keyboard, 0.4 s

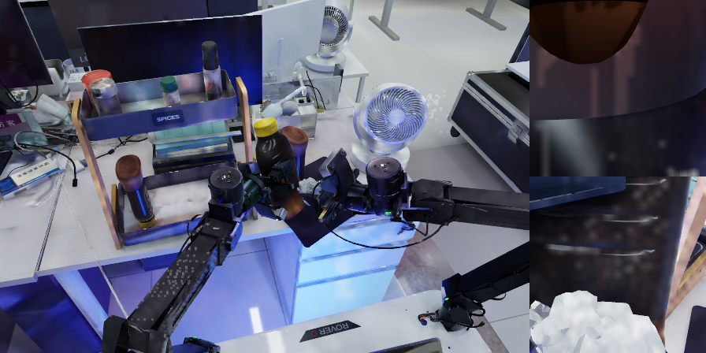R 100 577 565, -80 31 52, 54 -1 84, 44. L 28 536 611, 59 0 81, -76 35 55, 56. Camera 867, 0 69 73, 100 0 0

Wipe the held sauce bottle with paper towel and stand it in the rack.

R> d32 r40 s19 e1 l1 x44 L> r1 k8 l13 x41
